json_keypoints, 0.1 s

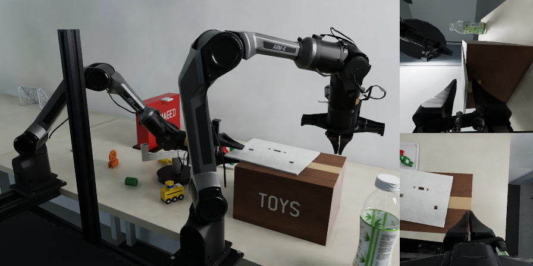R 273 -485 218, 41 5 -91, 11 -99 0, 3. L 262 -235 153, 14 -99 -6, -1 6 -100, 35. Camera -507 -614 491, 79 52 -31, 55 -84 0
{"right": {"points": [223.5, -490.3, 327.5, 271.6, -473.1, 218.3, 274.1, -496.4, 218.3]}, "left": {"points": [245.0, -116.6, 160.9, 261.8, -233.4, 125.6, 262.2, -236.9, 180.6]}}

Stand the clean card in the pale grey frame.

{"right": {"points": [223.3, -490.3, 327.5, 269.3, -453.3, 218.3, 276.1, -516.4, 218.3]}, "left": {"points": [245.0, -116.6, 160.9, 261.9, -234.5, 143.1, 262.1, -235.8, 163.1]}}
